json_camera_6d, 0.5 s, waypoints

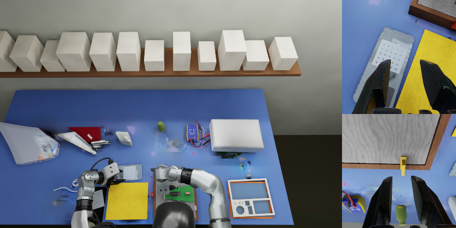R -34 265 1016, 2 23 97, -100 4 1, 24. L -222 282 1003, 67 14 73, 37 79 -49, 37. Camera 1095, -1 -46 -89
{"right": {"position": [-0.034, 0.265, 1.016], "rotation": [0.039, 0.973, -0.227, -0.999, 0.042, 0.010], "gripper": 0.024}, "left": {"position": [-0.222, 0.282, 1.003], "rotation": [0.643, -0.601, -0.475, 0.371, 0.787, -0.492], "gripper": 0.037}}

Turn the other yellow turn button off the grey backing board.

{"right": {"position": [-0.024, 0.260, 1.019], "rotation": [0.039, 0.974, -0.224, -0.999, 0.043, 0.010], "gripper": 0.024}, "left": {"position": [-0.225, 0.271, 1.001], "rotation": [0.642, -0.583, -0.499, 0.384, 0.807, -0.449], "gripper": 0.036}}
